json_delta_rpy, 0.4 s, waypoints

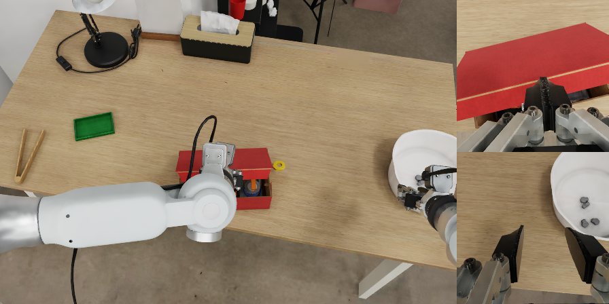R 583 -381 232, 61 2 -79, 3 -100 0, 43. L 584 27 197, 57 0 -82, 2 -100 1, 0. Camera 170 -43 1049, 48 7 -88, 15 -99 0

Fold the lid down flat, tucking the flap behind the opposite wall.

{"right": {"position": {"x": 0.1, "y": -0.2, "z": 0.1}, "rotation": {"roll": 0.1, "pitch": -0.1, "yaw": 0.0}, "grip": 0.44}, "left": {"position": {"x": -10.5, "y": -0.9, "z": -16.4}, "rotation": {"roll": 0.2, "pitch": 0.1, "yaw": 0.0}}}
